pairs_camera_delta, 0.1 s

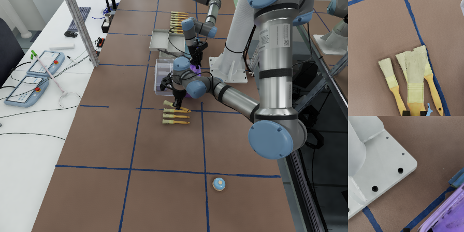R 178 -360 1390, 31 74 60, -66 62 -43, 22. L 27 -57 1102, -2 56 83, 39 -76 52, 16. Camera 1009, 2 -56 -83

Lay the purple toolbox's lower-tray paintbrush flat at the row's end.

R: position x=+0 y=+0 z=+0 rotation rx=+0.0 ry=+0.0 rz=+0.0 grip=-22 | L: position x=-5 y=+100 z=+19 rotation rx=+0.4 ry=-10.7 rz=-16.1 grip=-15
